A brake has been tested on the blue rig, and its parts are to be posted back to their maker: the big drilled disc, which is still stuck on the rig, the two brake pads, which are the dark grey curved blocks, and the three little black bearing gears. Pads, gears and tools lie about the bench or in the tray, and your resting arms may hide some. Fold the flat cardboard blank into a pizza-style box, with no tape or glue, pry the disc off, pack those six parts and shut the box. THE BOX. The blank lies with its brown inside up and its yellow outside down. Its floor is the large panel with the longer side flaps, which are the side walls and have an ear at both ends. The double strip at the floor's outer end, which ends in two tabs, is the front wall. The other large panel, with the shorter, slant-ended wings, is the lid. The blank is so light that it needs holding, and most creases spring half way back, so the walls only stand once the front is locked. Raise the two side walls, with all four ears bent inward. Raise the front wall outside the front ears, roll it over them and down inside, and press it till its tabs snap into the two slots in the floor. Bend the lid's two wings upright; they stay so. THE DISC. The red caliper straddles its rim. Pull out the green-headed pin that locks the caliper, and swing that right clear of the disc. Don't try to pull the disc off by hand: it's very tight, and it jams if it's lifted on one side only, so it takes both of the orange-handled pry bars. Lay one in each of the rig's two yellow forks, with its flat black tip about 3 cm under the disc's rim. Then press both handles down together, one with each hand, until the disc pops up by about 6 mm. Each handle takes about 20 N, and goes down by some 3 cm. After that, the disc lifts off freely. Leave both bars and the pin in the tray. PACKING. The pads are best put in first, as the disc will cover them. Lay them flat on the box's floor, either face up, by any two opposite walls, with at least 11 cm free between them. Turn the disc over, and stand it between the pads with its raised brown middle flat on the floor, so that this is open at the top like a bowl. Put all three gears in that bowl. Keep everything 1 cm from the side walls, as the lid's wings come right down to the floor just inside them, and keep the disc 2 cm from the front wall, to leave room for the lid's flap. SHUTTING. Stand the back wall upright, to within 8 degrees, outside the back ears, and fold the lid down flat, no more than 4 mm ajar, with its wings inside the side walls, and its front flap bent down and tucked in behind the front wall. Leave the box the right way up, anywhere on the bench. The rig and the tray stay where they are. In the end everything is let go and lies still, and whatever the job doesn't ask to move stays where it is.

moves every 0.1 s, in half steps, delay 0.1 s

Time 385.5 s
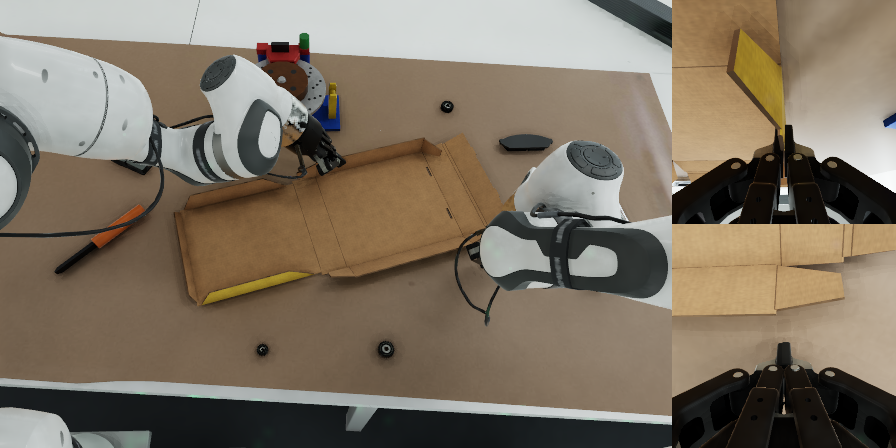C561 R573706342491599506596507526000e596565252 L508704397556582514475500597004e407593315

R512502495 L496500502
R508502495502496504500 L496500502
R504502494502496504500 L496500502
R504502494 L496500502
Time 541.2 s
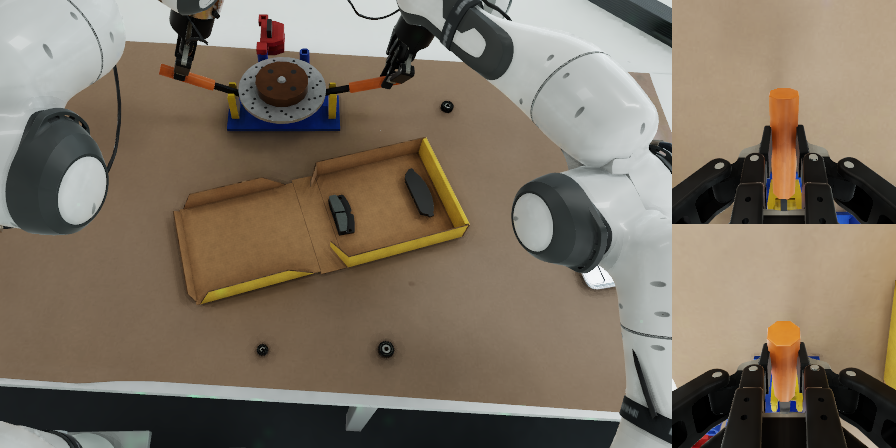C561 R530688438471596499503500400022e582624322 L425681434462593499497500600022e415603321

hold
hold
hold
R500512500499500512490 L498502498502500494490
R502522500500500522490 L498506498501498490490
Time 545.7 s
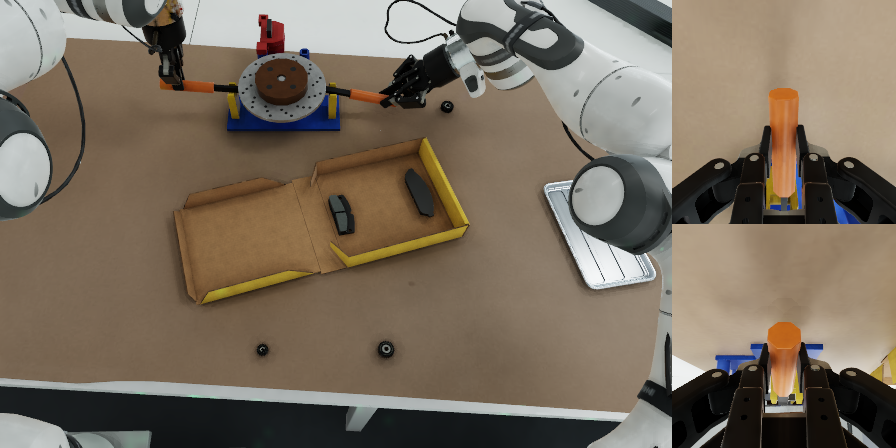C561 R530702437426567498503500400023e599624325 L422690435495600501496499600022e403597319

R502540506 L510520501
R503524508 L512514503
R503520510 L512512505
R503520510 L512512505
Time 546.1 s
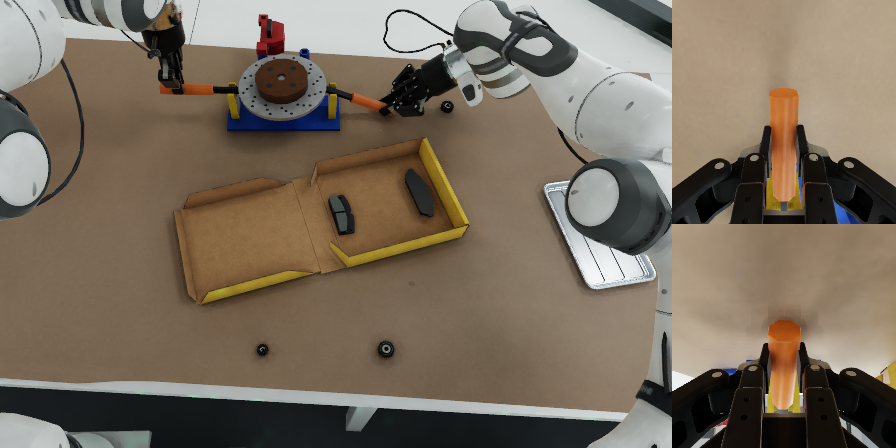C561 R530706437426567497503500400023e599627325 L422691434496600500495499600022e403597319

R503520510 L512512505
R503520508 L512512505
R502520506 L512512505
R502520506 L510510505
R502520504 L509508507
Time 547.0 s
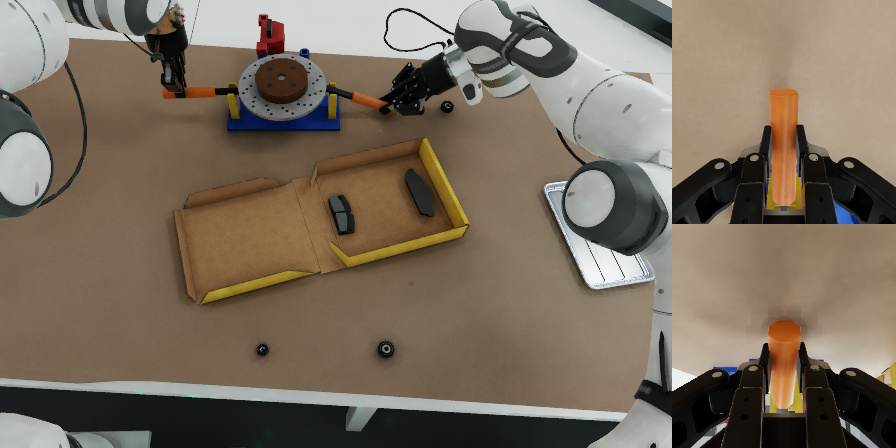C561 R530706438425567497504500400022e599628326 L423694433496600499496500600022e403598320

R502520502 L505496508
R502520500 L503496508
R502520500 L500496506
R502520500 L498496506
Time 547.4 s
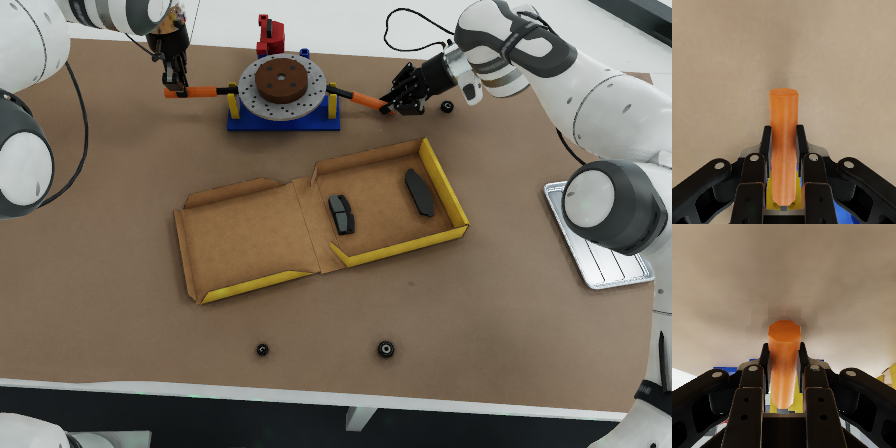C561 R530706438425566497504500400022e599628326 L424694434497600500496500600022e403598320

R502520500 L498496504
R502520500 L498496504
R504506500499502486490 L498490504501500508490
R506492498498502474490 L498484502499500516490
R508478497499504462490 L498476502500502522490
R510464495499506454490 L498472500500500528490
R511450491498506450490 L498470496498500532490
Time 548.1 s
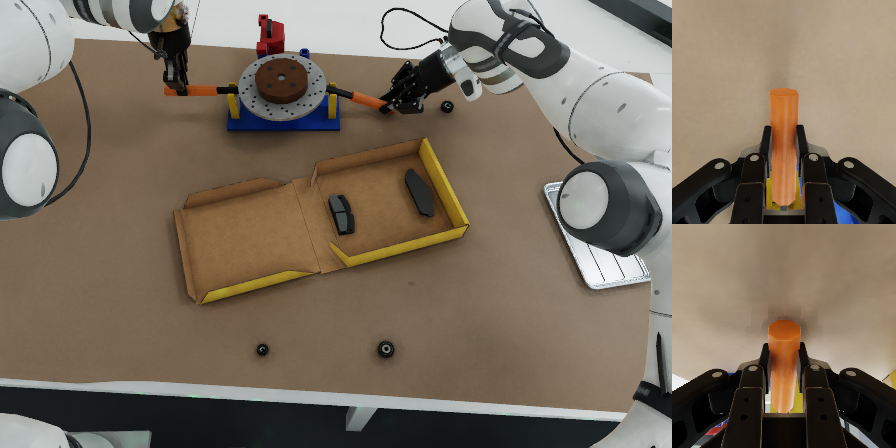C561 R530706438431573497505501400022e597627325 L424693435493600500497500600022e404599320

R511438491498508450490 L498468494498500534490
R511432487499508452490 L497468492498500534490
R509428485497510456490 L497470492498500532490
R513428485497510456490 L473472492498498526490
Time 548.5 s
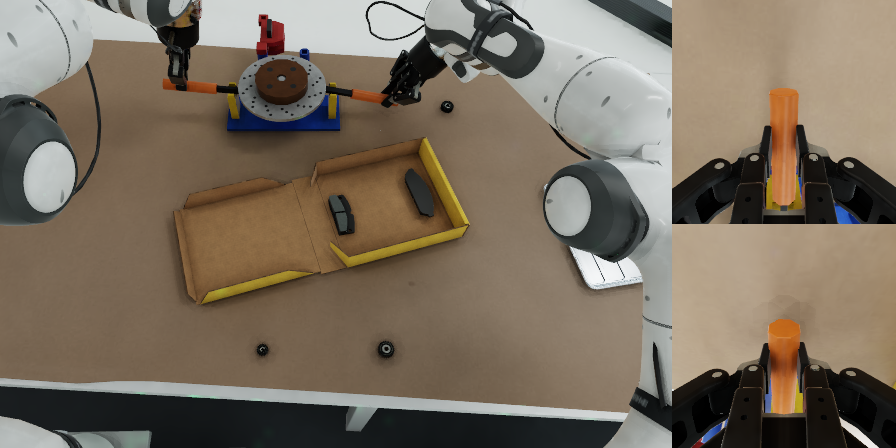C561 R531701438451587500504502400022e590621323 L424689435480598500498500600022e408600321

R519428487497510458490 L451472491499498518490
R543434489496508466490 L427472491499498512490
R564442491496508476490 L405466491499498512490
R584446494497508482490 L395456487499500510490
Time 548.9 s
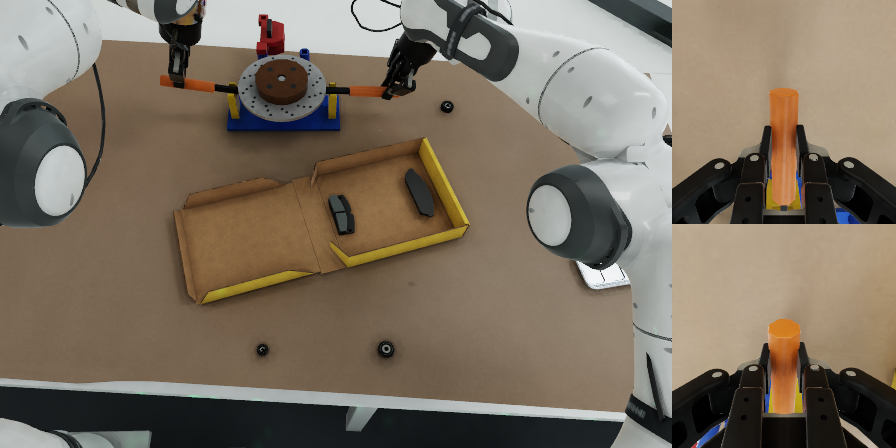C561 R532694438469595501504502400022e585618321 L421687435475597499497500600022e409600321

R596450493497508486490 L395446485499500508490
R586424490496508494490 L408408480500502498490
R575398489496506500490 L422376475499502488490
R577384477496496506490 L455364465499500484490
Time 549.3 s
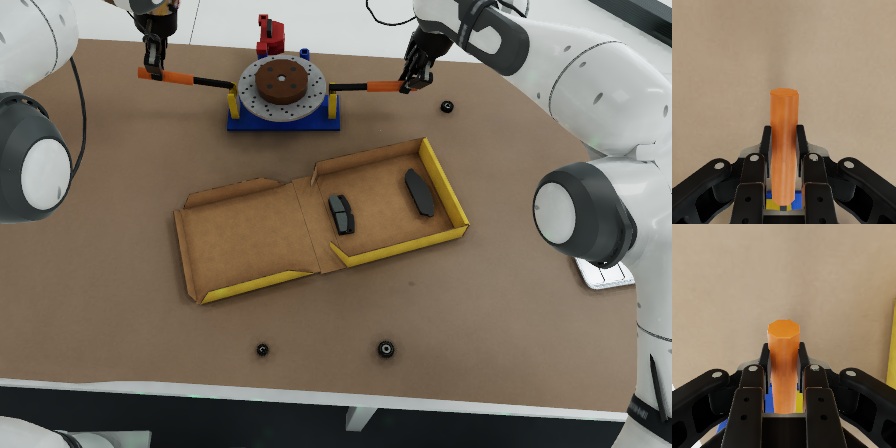C561 R541690439472596501502502400022e586616321 L411683437476597500497499600022e406599320

R578380462495486510490 L485368453497500484490
R579408448495476510490 L526408444497500488490
R574436439493470511490 L558446438496500494490
R565460433493468511490 L568474437
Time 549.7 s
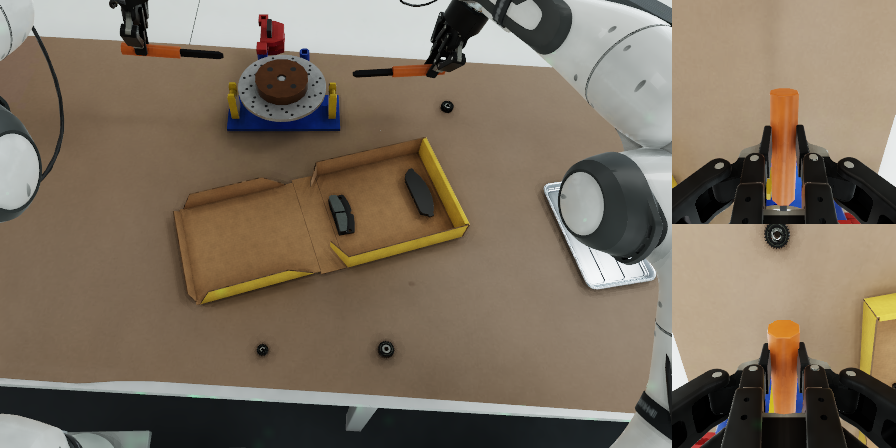C561 R553678438472596499510502401022e591611319 L412666435486599502497498600022e403593316

R559476428493466509490 L571490431494498500490
R555478426493466509490 L569492429494496502490
R557478424492466507490 L567490427496496502490
R541472435492476507490 L540484437496496502490
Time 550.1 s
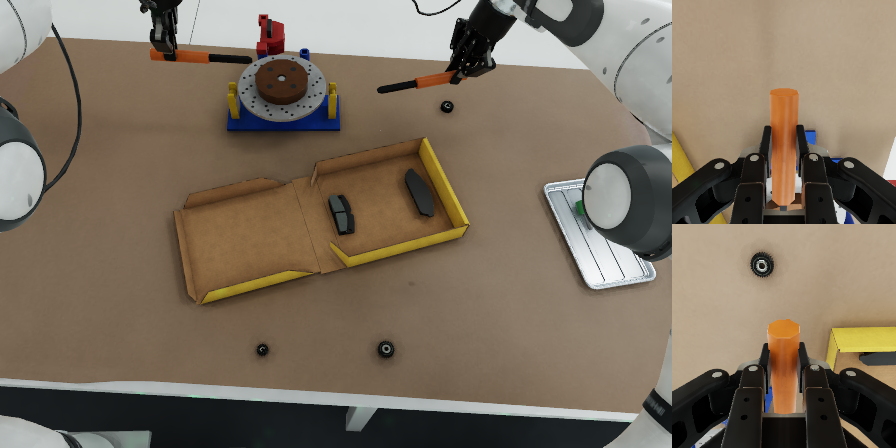C561 R563679432471596493528501404022e596607318 L427666430489599501499499600022e406592314

R543470435492476507490 L538482439498496502490
R547470432494474504490 L542482439498494502490
R557472430494470504490 L552484436498494502490
R548472436494478504490 L538486443498494504490
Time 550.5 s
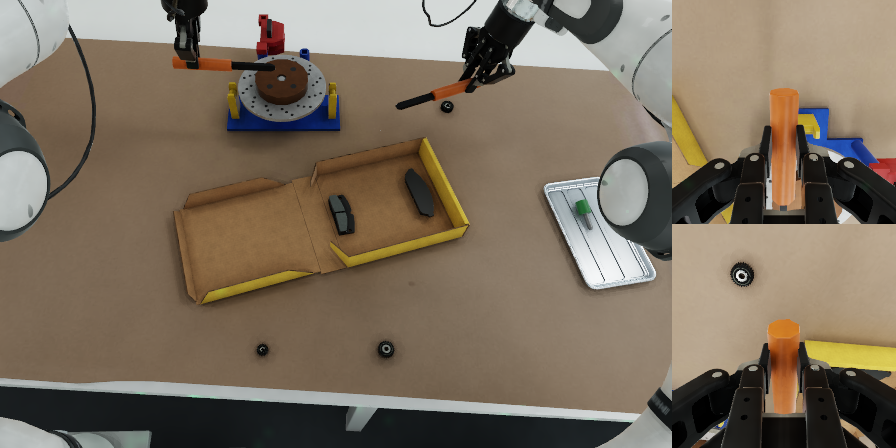C561 R570679427471595487541500409022e599605317 L437666426490600500499500600022e409590312

R551474434494476502490 L540486443500496504490
R555474432494472502490 L544486443500496504490
R563476427494468500490 L552486442
R552474436494476500490 L537486449500494504490
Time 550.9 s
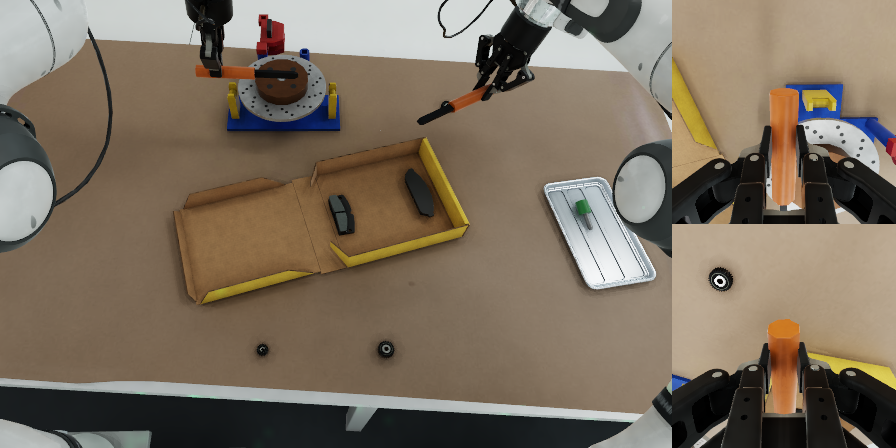C561 R577680422472594483553500415022e602603315 L449667421491600499499501600022e412589310

R554474436496476500490 L538486449500494504490
R555474432496474500490 L540486449
R563476425494468500490 L550486444500496502490
R551474432494476500490 L535486451
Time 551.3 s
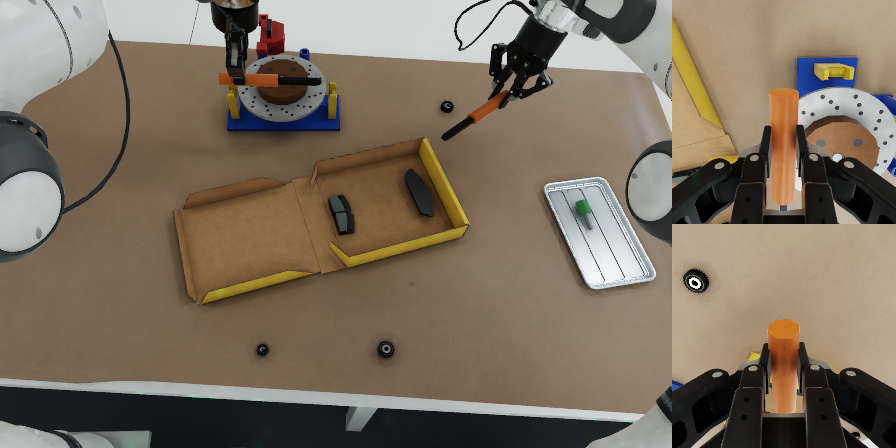C561 R585681418474594479565500424022e604601314 L460667417492600499498501600022e414589309

R553474434494476500490 L539488451
R555474432496474498490 L543488451500494502490
R563476427496468498490 L552490448500494502490
R549474434496476500490 L535490457500494504490
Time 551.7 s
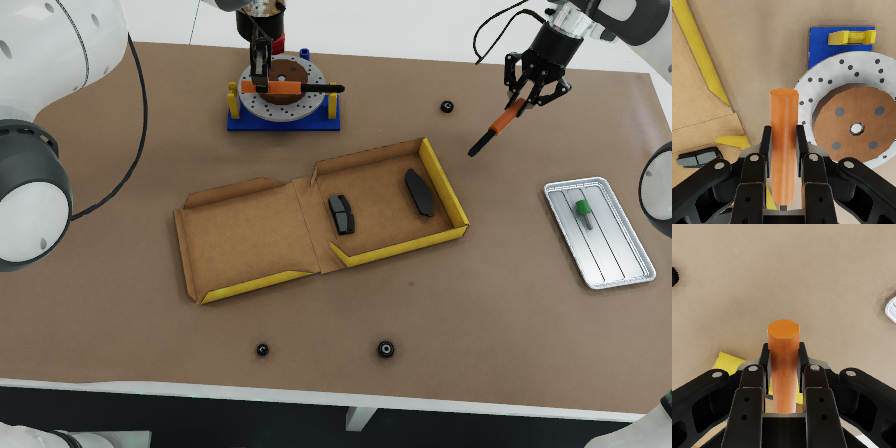C561 R593682413478594475575500434022e606599313 L471667412493600499498501600022e417589308

R551474430494476500490 L539492459500496504490
R555474428494474500490 L543494459
R563476423494468498490 L555494458500496504490
R549474432494476498490 L540494467500496504490
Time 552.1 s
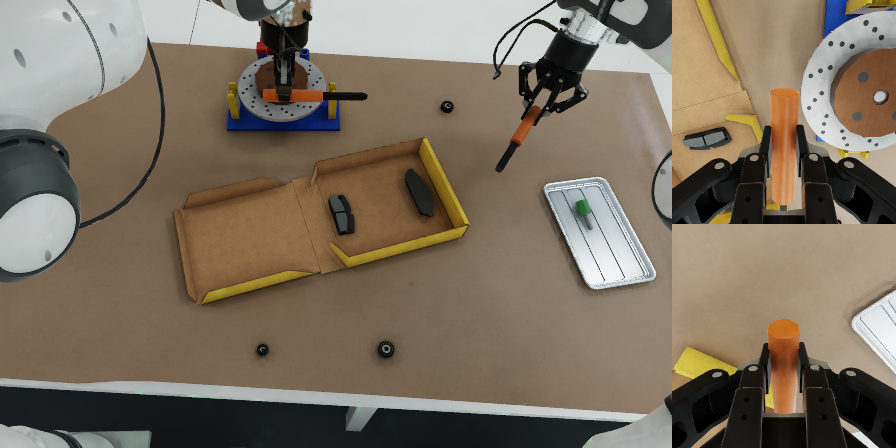C561 R601682408481594471583500445022e608597311 L481667407494600499498501600022e420589307

R551474432494476500490 L546496469500496504490
R555474430496474500490 L550496472502494502490
R563476425496468500490 L560494472502494502490
R551474432496476498490 L545494479502494504490
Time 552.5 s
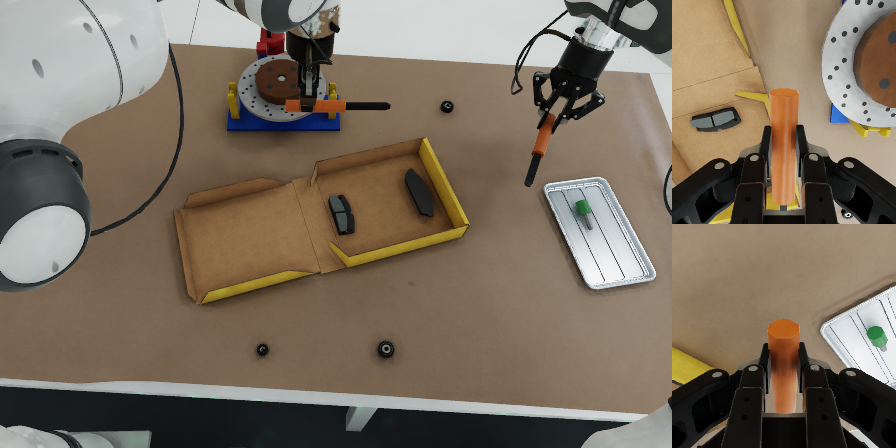C561 R608683403485594468591500458022e610595309 L491667401495600499498501600022e423590306

R555474428496474498490 L551494480
R561476426496470498490 L553494480500496504490
R563478423496470498490 L553494478
R570478419496466500490 L551494478500496504490
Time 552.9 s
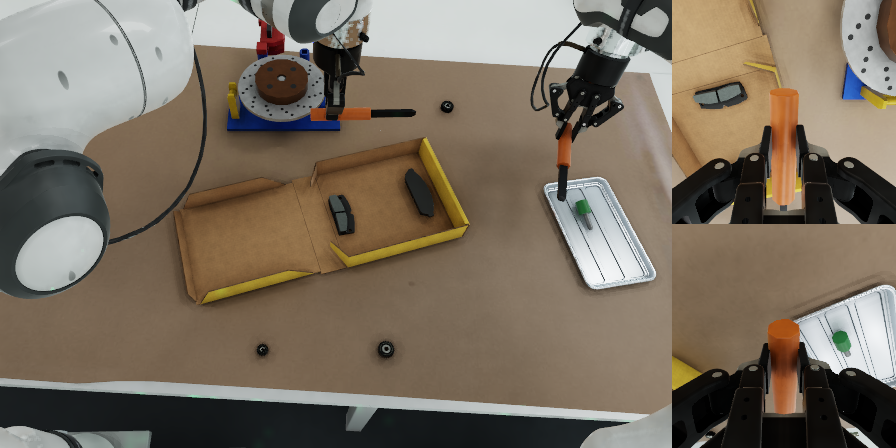C561 R616683398490593465596500472022e611593307 L503667397497600499497501600022e427592306

R578480416496462500490 L549494479500496506490
R569480425498466500490 L533492484500496506490
R571486425500466498490 L511490491503496508490
R573494423500464498490 L492490501503496508490
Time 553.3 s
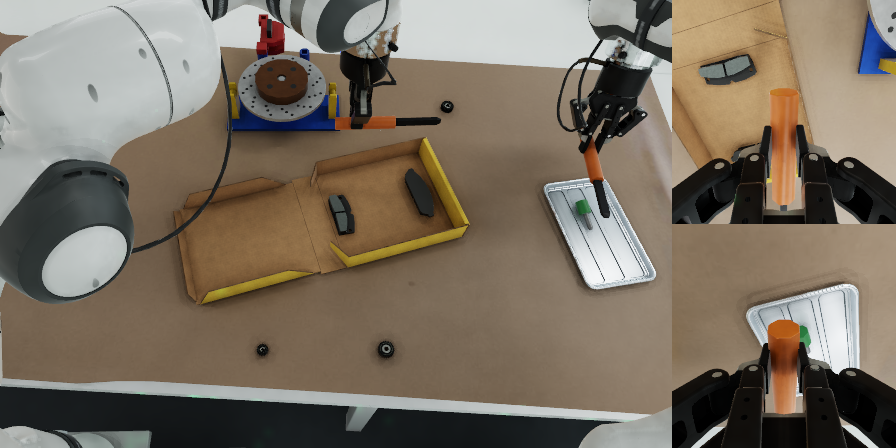C561 R627684391496593462600501490022e613590304 L513668393499600499497501600022e431595307

R565494427500468498490 L478488506503496508490
R559514430500472498490 L472488506503496508490
R551528434500476498490 L472488504503496508490
R542530441500480498490 L472488504503496510490
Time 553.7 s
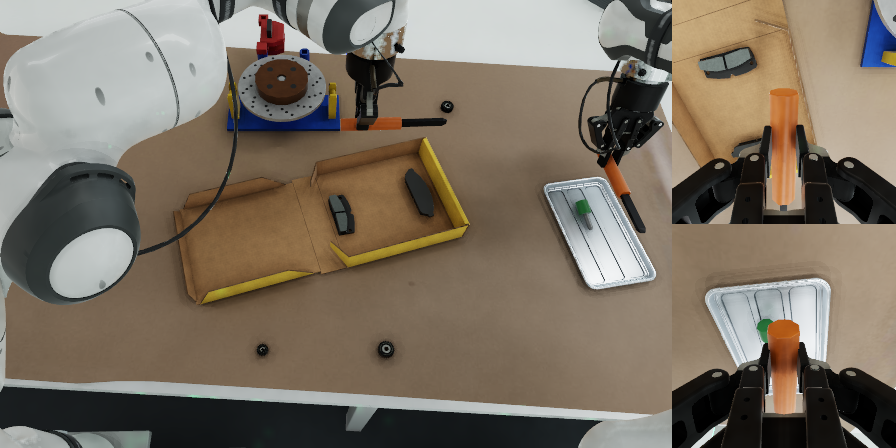C561 R636688386502593462600501507022e614587301 L514668393499600499497501600022e432596307

R528534448498488498490 L474488504503496508490
R519528457500494496490 L480490503502498506490
R514524465 L488494501
R512520471 L492496499
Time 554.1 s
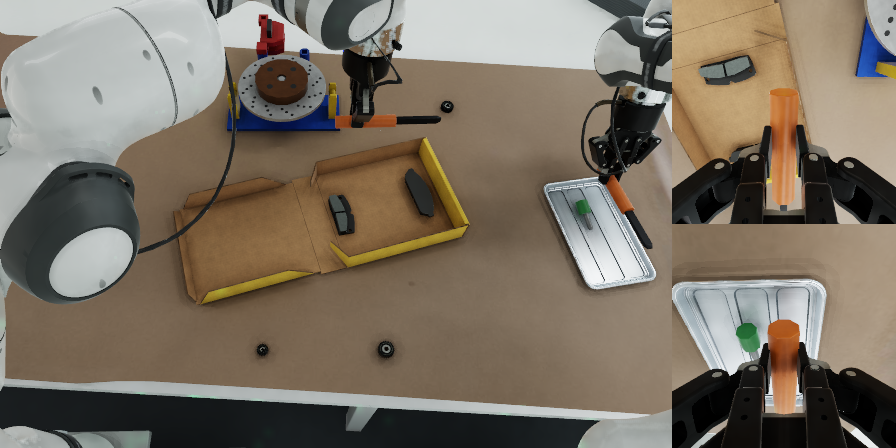C561 R639696382504592462599502514022e615587300 L512667394496600499496501600022e432596307

R512510473 L496496496
R514508477 L496496496
R515506479 L498496496
R515508479 L498498496
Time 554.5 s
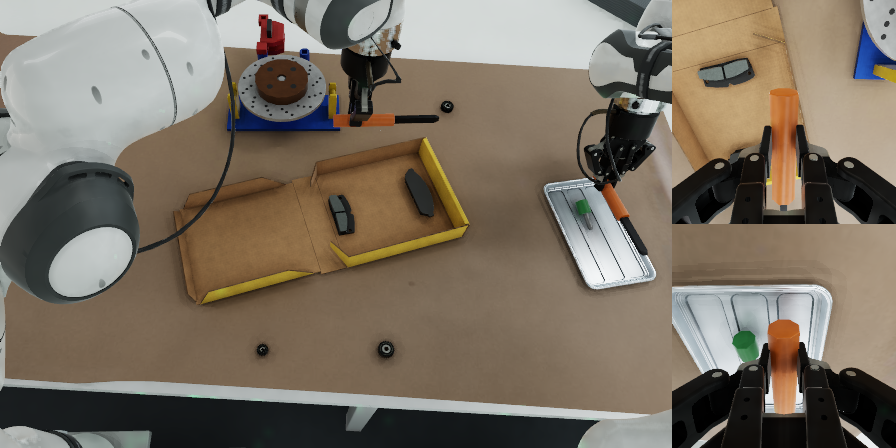C561 R639700381504593463599501515022e615587300 L511667394495600500495500600022e432596307

R515508479 L498500496
R515510479 L498502496
R513506481 L498502496
R513500481 L498502496
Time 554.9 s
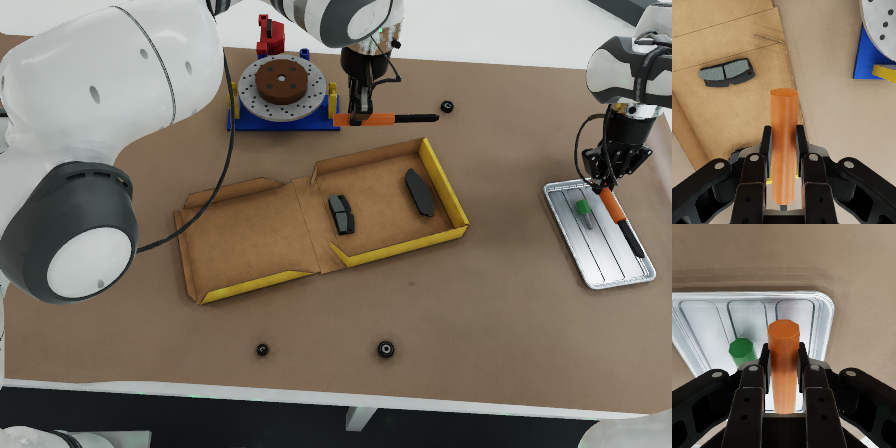C561 R639703381504593463599501515022e616588301 L511666394495600500495500600022e432596307

R513494481
R513490481
R513488481
R511488481
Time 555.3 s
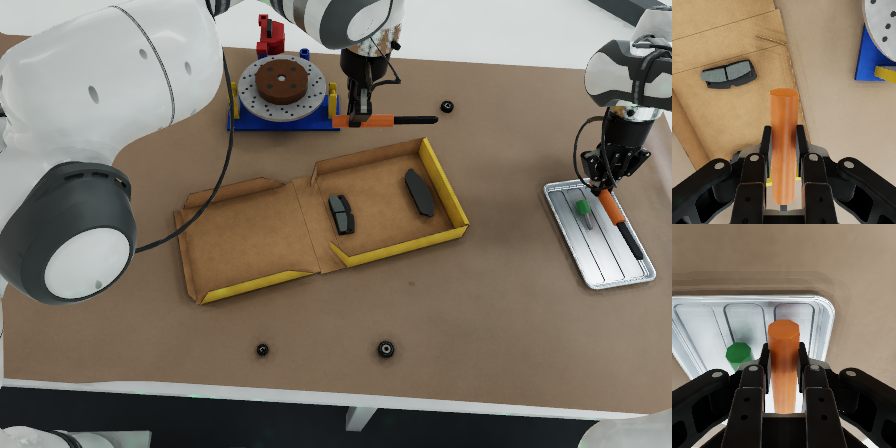C561 R640704381505593462599501515022e616588301 L511667393495600499496500600022e432595307

R507488483
R503486486
R499488490 L502502504
R498492494 L502502504
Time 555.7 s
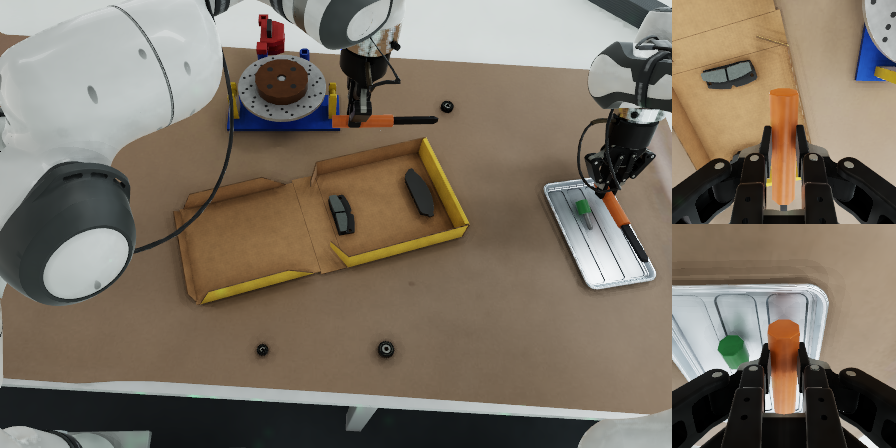C561 R641703379505592462599500515022e616587300 L511667393495600499496500600022e432595307

R498496498 L502502502
L502502502
R498504502 L504502502
R498506504
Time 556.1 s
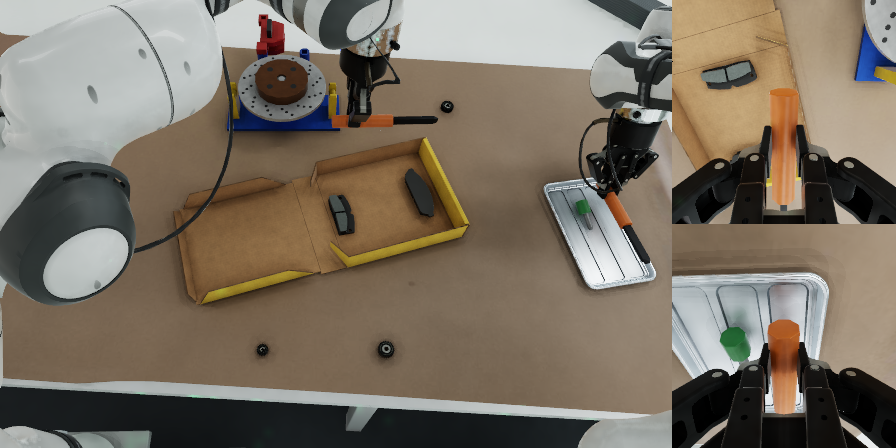C561 R641702378506593462599500514022e615586299 L511667393495600499496500600022e432595307

R500504504
R500504504
R500504504
R500504504
R500504504
R500504504
R500504504
R500504504
R500502504
R500502504
R500500504
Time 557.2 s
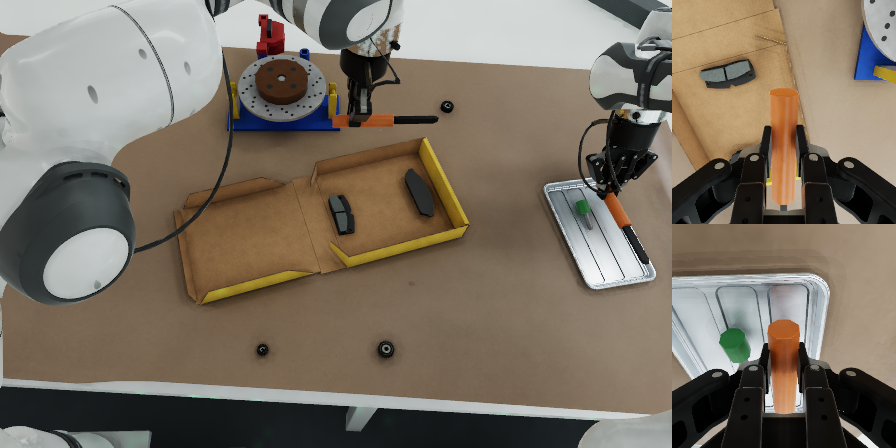C561 R641702378506592462599500514022e616586299 L511667394495600500496500600022e432595307

R500500506
R500500504
R500498504
hold
hold
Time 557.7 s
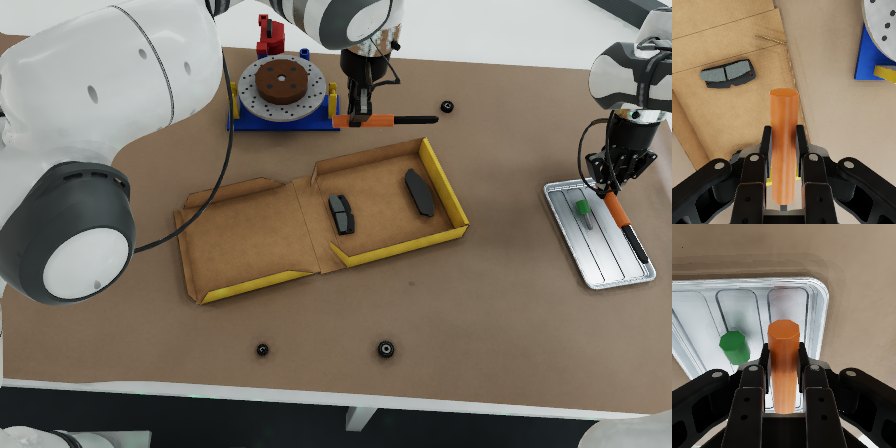C561 R641702379506593463599500514022e616586299 L511667394495600500496500600022e432595307

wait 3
R500510498502498502490
R500522498504496502490
R500532498508496501490
R498540498510496503490
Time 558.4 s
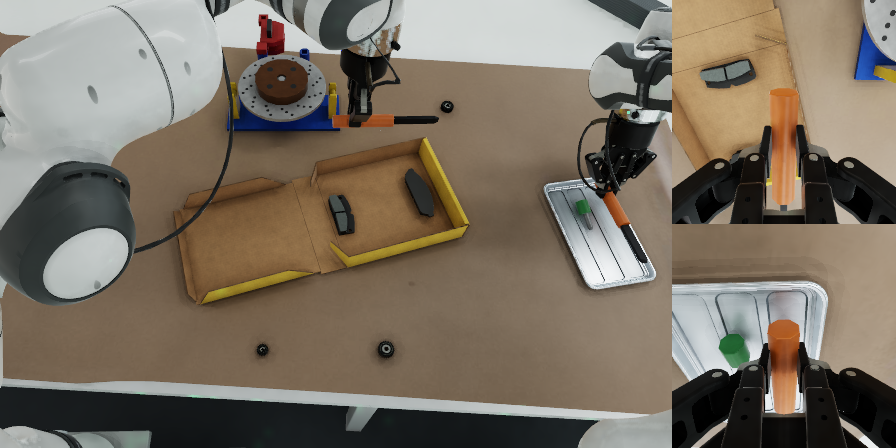C561 R641703379506593463599500514022e616587300 L511667393495600500496500600022e432595307

R498532494508496503490
R497518490506496502490
R497506492504496502514
R497500492504496502509
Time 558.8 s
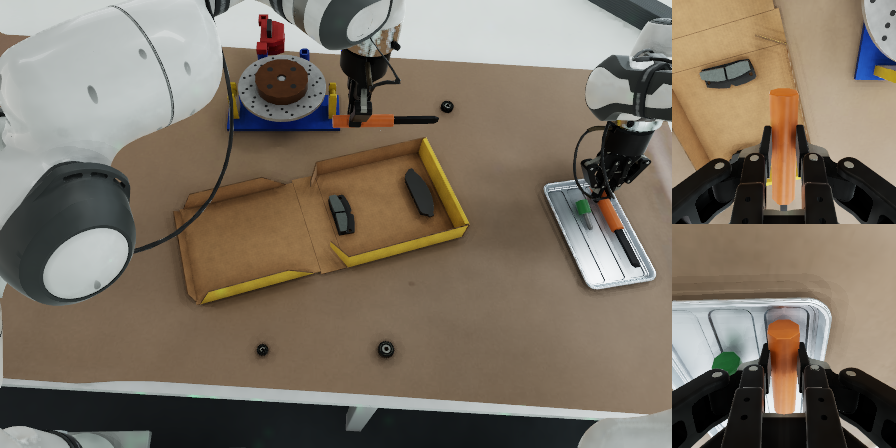C561 R641708380505594466599500515022e616587300 L511667393495600500496500600022e432595307

R499500492502496502509
R499498492
R499498492
R499498492
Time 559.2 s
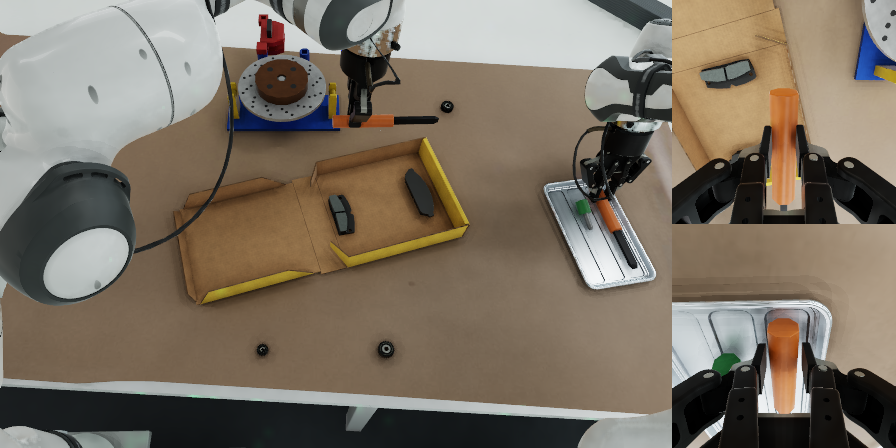C561 R641708380505594467599500515031e616587300 L511667393495600500496500600022e432595307

R497496492
R497496492
R498496496
hold
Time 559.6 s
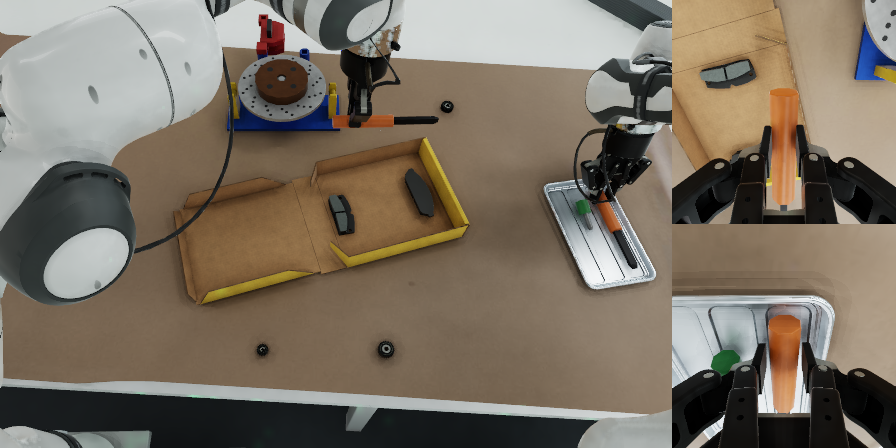C561 R641708379505594467599500517031e616586299 L511667393495600500496500600022e432595307

hold
hold
R498456506
R499410510
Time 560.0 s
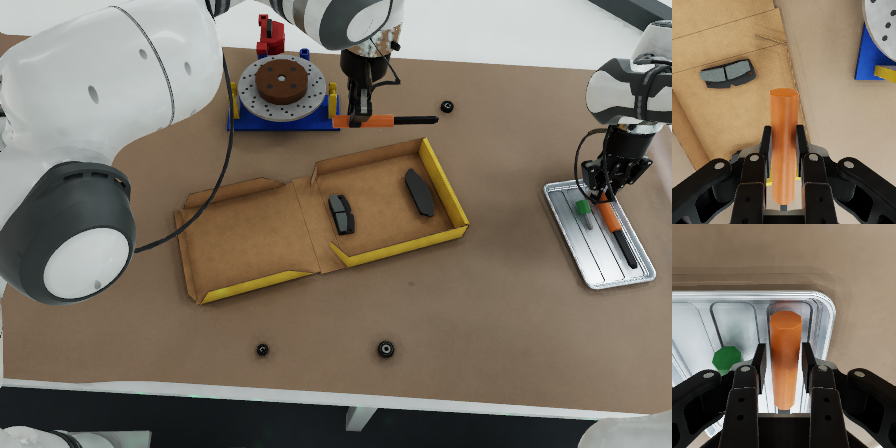C561 R641707379506594467599500517031e616585298 L511667394495600500496500600022e432595307

R485370515500506500518
R469344516498512502518
R431360519496528504517
R403386519494542506500
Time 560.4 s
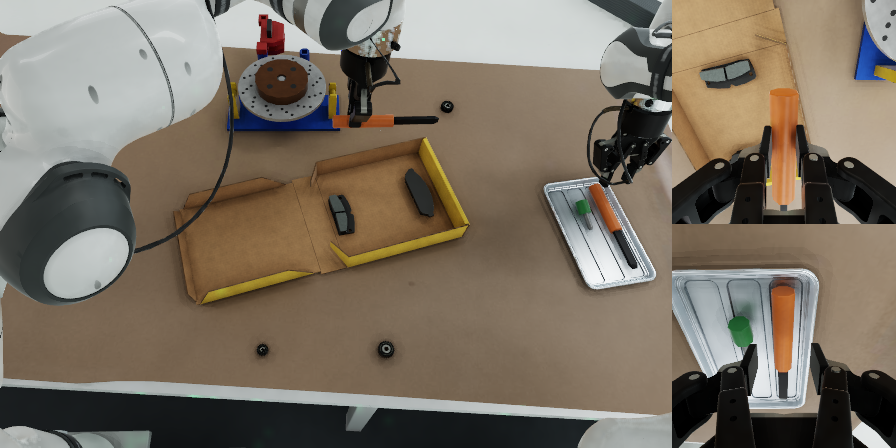C561 R639688380505595468599499514049e613581294 L511667394495600500496500600022e432595307

R389426518492550507500
R387456518490550505500
R407476517490544505500
R409478514490544505500
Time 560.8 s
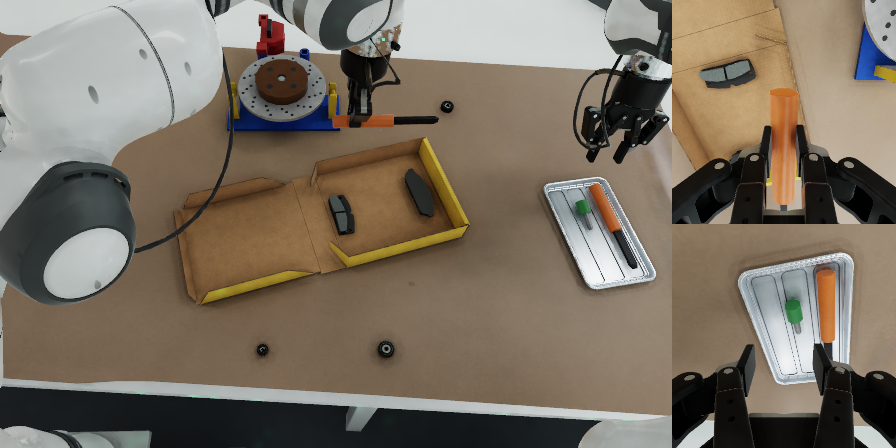C561 R626678382497594467600502495049e611579292 L511667394495600500496500600022e432595307

R407476517490546505500
R415476516490542505500
R409472516490542505500
R405470517490544505500
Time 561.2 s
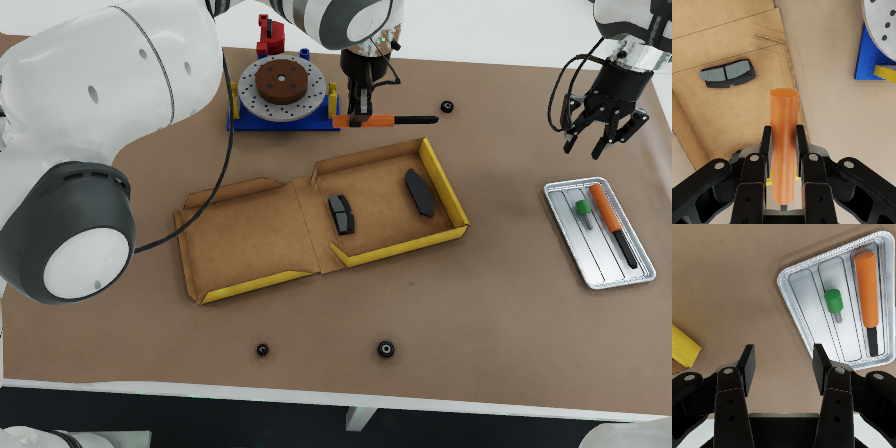C561 R614675383489594467597503476049e609579292 L511667394495600500496500600022e432595307

R413472514490540505500
R409470514490542505500
R405466513490544505500
R413468510490540505500
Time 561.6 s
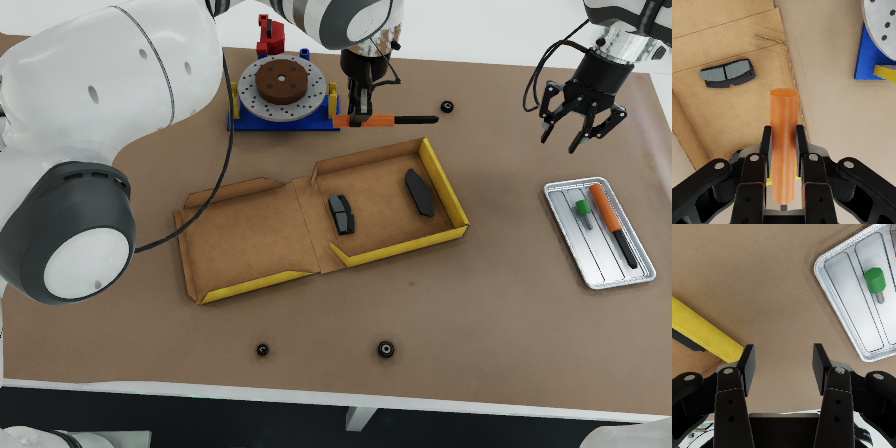C561 R602672385480593468591505458049e607579292 L511667394495600500496500600022e432595307

R410464508490540505500
R404462509490542505500
R412466508490540505500
R409466510490542505500
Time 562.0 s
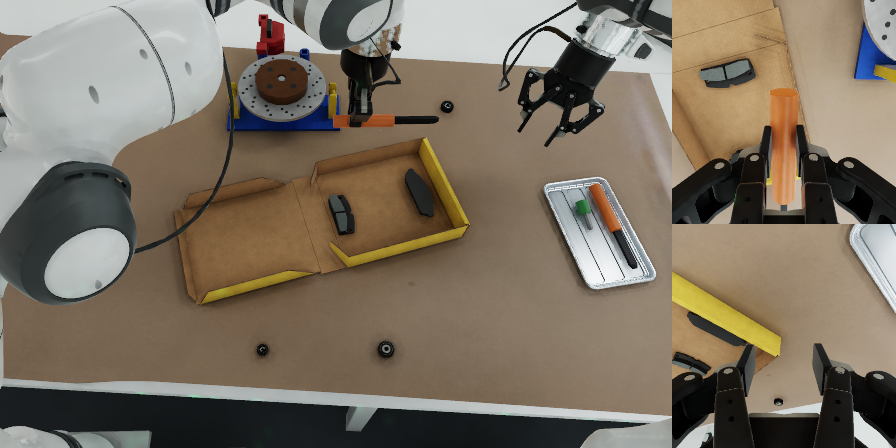C561 R590668387473592470581506442049e605578291 L511667394495600500496500600022e432595307

R405468511492544505500
R415472512492540505500
R411472510494542502500
R405472511494544502500
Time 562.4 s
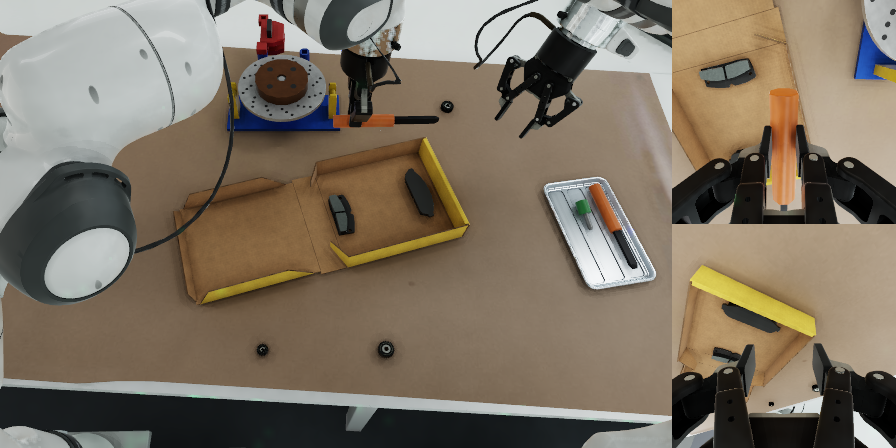C561 R576663389465590474568505427049e603577290 L511667394495600500496500600022e432595307

R412476508494542502500
R408474505492542505500
R406472505492544505500
R416474506494540504500
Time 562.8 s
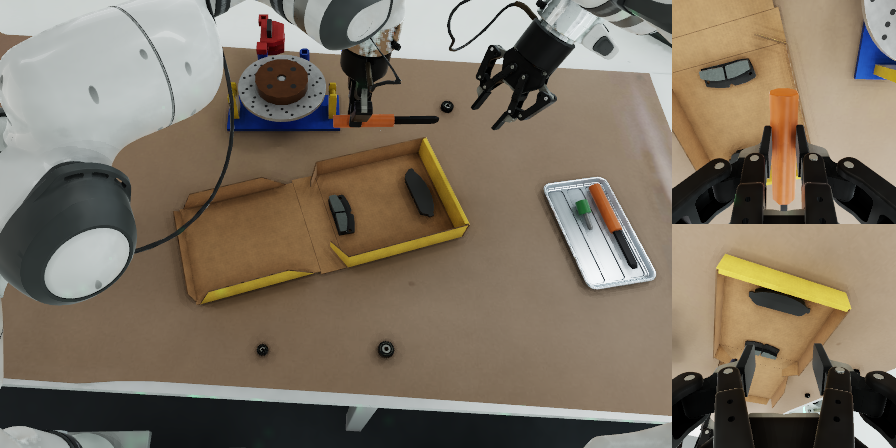C561 R564660390460589479553504415049e601576287 L511667394495600500496500600022e432595307

R410474506494542504500
R406472507492544505500
R414474504492542505500
R410474504492542507500
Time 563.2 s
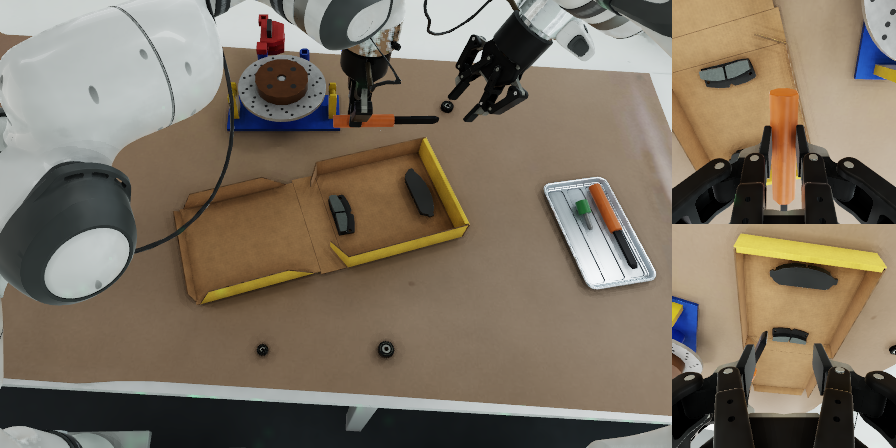C561 R552656392455588486536503407049e598574285 L511667394495600500496500600022e432595307

R406474507492544507500
R412476504492540507500
R418490502494534504500
R428502501494528504500
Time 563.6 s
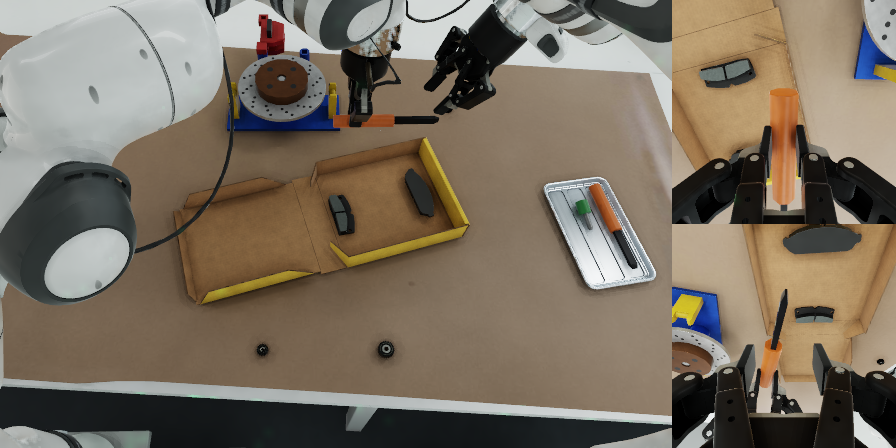C561 R542654393452588492521503402049e596573282 L511667394495600500496500600022e432595307

R438510500494524504500
R446512500494520504500
R454508501494518506500
R462508501494514506500
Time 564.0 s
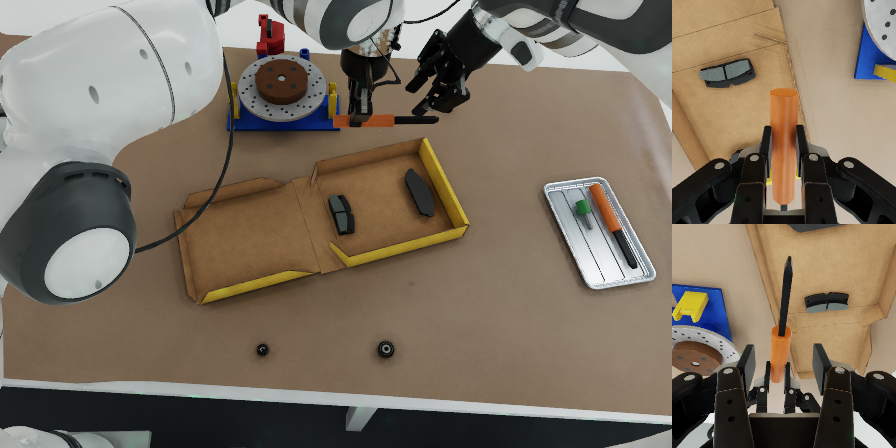C561 R534655394452587496512502401049e594573281 L511667394495600500496500600022e432595307

R468508500494512504500
R472510500494510504500
R470512502496508504500
R470512502496508504500
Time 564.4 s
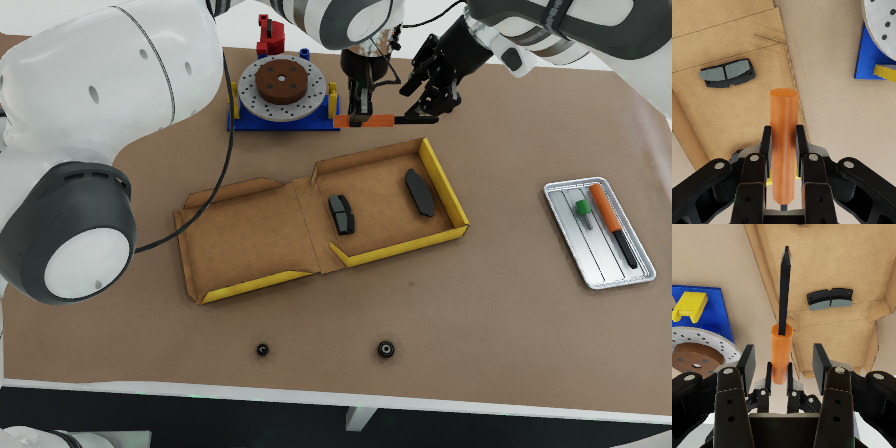C561 R532657393451587497509502400049e594573281 L511667394495600500496500600022e432595307

R470512502496506504500
R472508504494506504500
R474504504494506504500
R476500508494506506500
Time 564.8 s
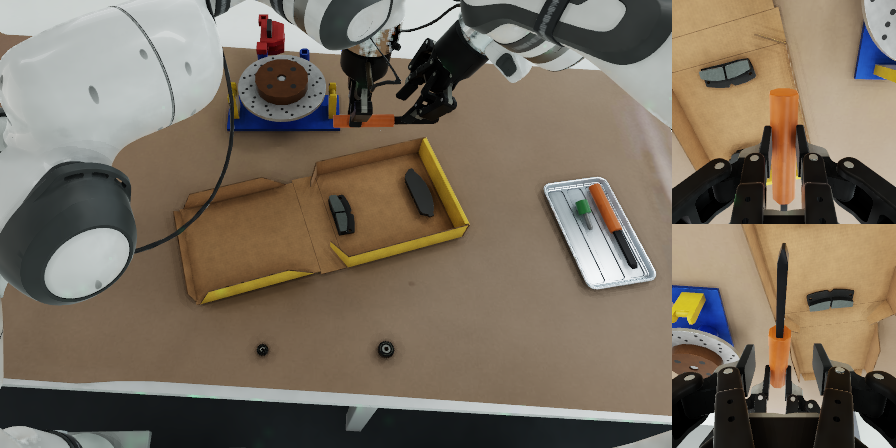C561 R531659393452587498509502400049e593573281 L511667394495600500496500600022e432595307

R478500508494506506500
R478500508494506504500
R478502508494506504500
R480502507496506504500
R485502509
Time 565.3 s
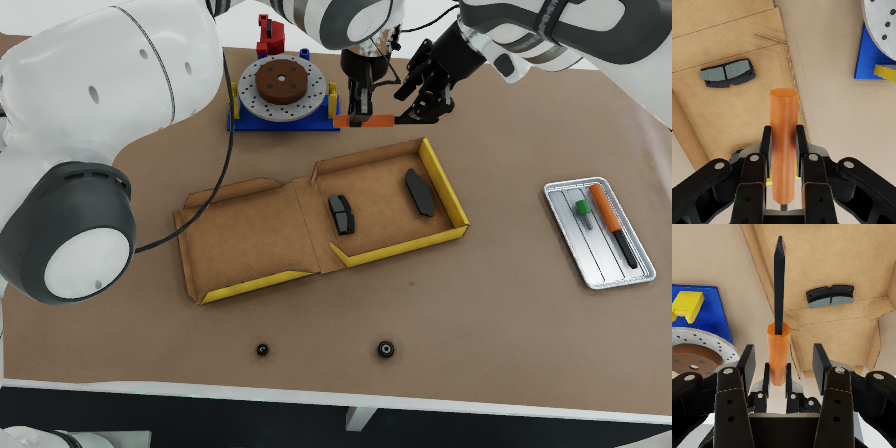C561 R530659392451587497507501400049e593573281 L511667394495600500496500600022e432595307

R493502511
R499500510
R501498508
R500496506
